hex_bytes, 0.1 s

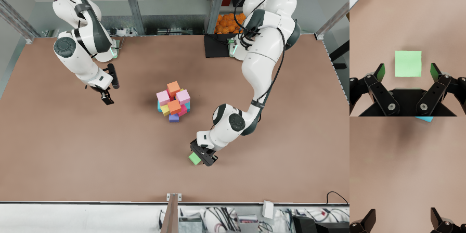R -361 719 370, 0 100 0, 34 0 -94, 88. L 112 845 64, -31 91 -28, -66 0 75, 88. Camera 935, -2 94 33, 100 2 0

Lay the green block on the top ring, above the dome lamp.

7FC804803800800800000800800800800800800000
